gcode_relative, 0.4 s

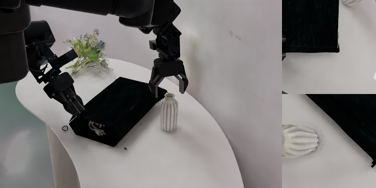R 469 -64 129, -2 -14 -99, 99 -14 0, 85. L 182 17 100, 41 -51 -75, -79 -62 -1, 17. Camera -63 -1020 736, 36 80 -48, 91 -41 0

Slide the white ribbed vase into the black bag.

T1 G91 G1 X0.7 Y-0.9 Z-16.0 A0.1 B-0.1 C0.0 S86.1
T2 G91 G1 X0.0 Y0.0 Z0.0 A0.0 B0.0 C0.0 S0.0
